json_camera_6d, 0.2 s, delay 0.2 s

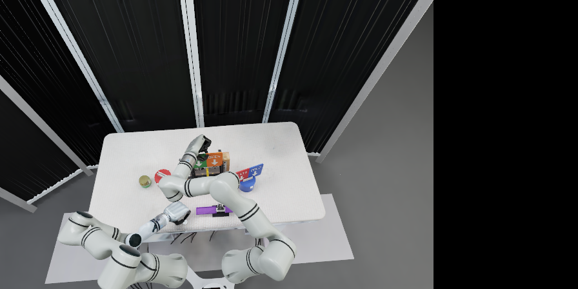R -39 46 1094, 39 49 78, -10 -82 56, 4, tips -13 101 101, -31 108 129, -29 87 77, -41 86 60, -60 81 54. L -159 371 1210, 39 75 53, 66 -63 41, 0, tips 13 98 100, 39 103 131, 36 84 80, 49 85 63, 64 81 53. Camera 1233, -1 -55 -83
{"right": {"position": [-0.039, 0.046, 1.094], "rotation": [-0.917, 0.291, 0.271, -0.097, -0.824, 0.558], "gripper": 0.004, "thumb": [-0.013, 0.101, 0.101], "index": [-0.031, 0.108, 0.129], "middle": [-0.029, 0.087, 0.077], "ring": [-0.041, 0.086, 0.060], "little": [-0.060, 0.081, 0.054]}, "left": {"position": [-0.159, 0.371, 1.210], "rotation": [-0.646, -0.190, 0.740, 0.657, -0.633, 0.410], "gripper": 0.000, "thumb": [0.013, 0.098, 0.100], "index": [0.039, 0.103, 0.131], "middle": [0.036, 0.084, 0.080], "ring": [0.049, 0.085, 0.063], "little": [0.064, 0.081, 0.053]}}

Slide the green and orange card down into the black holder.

{"right": {"position": [-0.039, 0.051, 1.103], "rotation": [-0.916, 0.300, 0.266, -0.105, -0.820, 0.562], "gripper": 0.000, "thumb": [-0.013, 0.101, 0.101], "index": [-0.031, 0.108, 0.129], "middle": [-0.029, 0.087, 0.077], "ring": [-0.041, 0.086, 0.060], "little": [-0.060, 0.081, 0.055]}, "left": {"position": [-0.159, 0.371, 1.210], "rotation": [-0.646, -0.190, 0.740, 0.656, -0.633, 0.410], "gripper": 0.000, "thumb": [0.013, 0.098, 0.101], "index": [0.039, 0.102, 0.131], "middle": [0.036, 0.084, 0.080], "ring": [0.049, 0.085, 0.063], "little": [0.064, 0.081, 0.053]}}
